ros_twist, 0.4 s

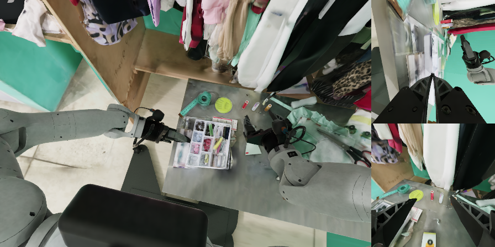R 415 -217 105, 82 32 -48, 37 -93 1, 82. L 302 0 17, 3 -95 -30, 1 -30 95, 6. Camera 105 -40 767, 32 7 -94, 23 -97 0

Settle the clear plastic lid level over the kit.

right_twist: {linear: {x: 0.000, y: 0.000, z: 0.000}, angular: {x: 0.00, y: 0.00, z: 0.00}}
right_gripper: {position: 0.082}
left_twist: {linear: {x: -0.002, y: 0.013, z: 0.013}, angular: {x: 0.00, y: 0.00, z: 0.00}}
left_gripper: {position: 0.005}
